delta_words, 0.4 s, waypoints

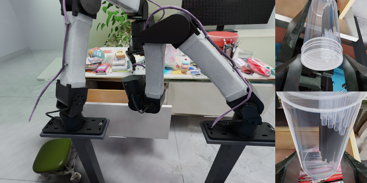R 7 368 598, 14 6 99, 99 -3 -14, 51. L 8 266 601, 0 100 -2, 96 0 27, 55. Camera 819, -2 54 84, 100 4 0

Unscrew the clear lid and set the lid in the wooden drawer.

R up 4 tipaway 1 cw 1 tipleft 1 close 14 L right 1 up 13 ccw 30 close 13
